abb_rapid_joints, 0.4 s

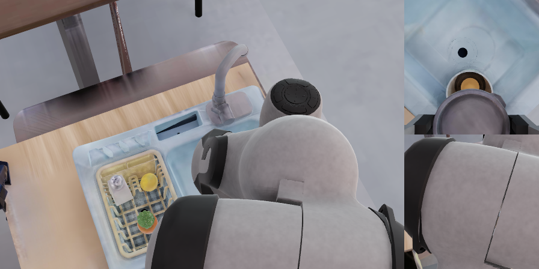R joints -9 2 -24 -157 0 158 -32, 333 -221 127, -1 -1 -100, 70 -71 1, 64. Camera 18 50 1107, 40 -16 -90, -38 -93 0
MoveAbsJ [-9.3,2.0,-23.8,-156.6,-0.2,158.5,-32.4], vmax, fine, tool0;
g_MoveTo 64.4;

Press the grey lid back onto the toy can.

MoveAbsJ [-9.5,1.2,-23.6,-156.9,0.2,157.9,-33.4], vmax, fine, tool0;
g_MoveTo 59.5;
